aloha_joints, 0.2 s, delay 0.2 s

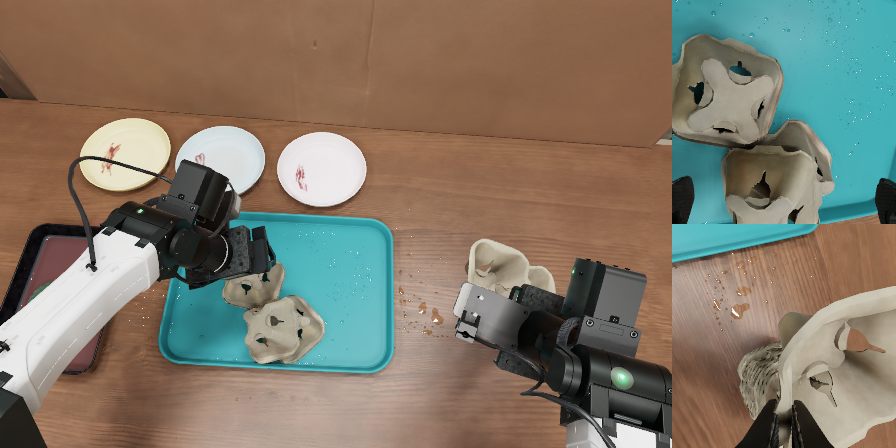R joints -11 62 60 -58 -15 -84, 266 -259 229, 54 14 -83, 83 -26 49, 8. L joints -16 95 72 -47 14 -30, 345 107 143, 24 -33 -91, 14 -92 37, 86. Camera 51 -42 847, 47 2 -88, 7 -100 2
[-0.280, 1.652, 1.251, -0.827, 0.246, -0.517, 0.91, -0.196, 1.077, 1.052, -1.011, -0.259, -1.468, 0.09]

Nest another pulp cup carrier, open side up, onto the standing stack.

[-0.319, 1.890, 1.491, -1.023, 0.069, -0.313, 0.91, -0.236, 1.257, 1.213, -1.069, -0.015, -1.710, 0.00]
